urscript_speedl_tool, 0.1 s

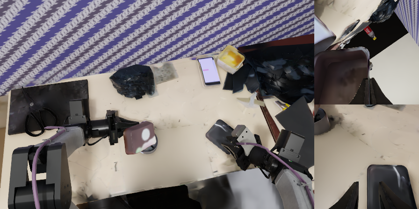R 233 775 205, -62 57 54, 66 -1 76, 22. L -70 760 261, 97 18 18, -3 -63 77, 1. Camera 875, 0 92 40, 100 0 0

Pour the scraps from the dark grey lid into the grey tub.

speedl(in_tool([0.000, 0.000, 0.000, 0.00, 0.00, 0.00]), a=5) # right
rq_move(189) # right
speedl(in_tool([0.006, -0.002, -0.009, -0.07, -0.21, -0.12]), a=5) # left
rq_move(255) # left
